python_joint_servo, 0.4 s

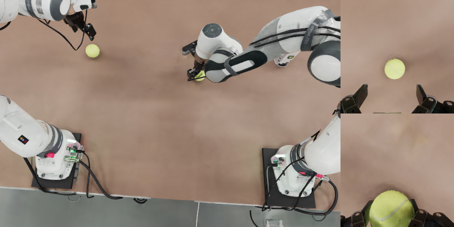R joints 25 32 21 -119 -21 148 25, 398 -97 20, 0 0 -100, 60 -80 0, 66. L joints -35 2 25 -136 -1 139 17, 490 456 158, 0 1 -100, -41 -91 -1, 85. Camera -160 24 1071, 31 1 -95, 7 -100 1
right.servo_j([0.436, 0.553, 0.362, -2.069, -0.361, 2.583, 0.434])
right.gripper.move(0.066)
left.servo_j([-0.604, 0.031, 0.431, -2.377, -0.025, 2.427, 0.303])
left.gripper.move(0.085)

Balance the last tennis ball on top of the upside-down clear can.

right.servo_j([0.410, 0.487, 0.381, -2.102, -0.323, 2.556, 0.452])
right.gripper.move(0.026)
left.servo_j([-0.604, 0.038, 0.431, -2.373, -0.025, 2.427, 0.303])
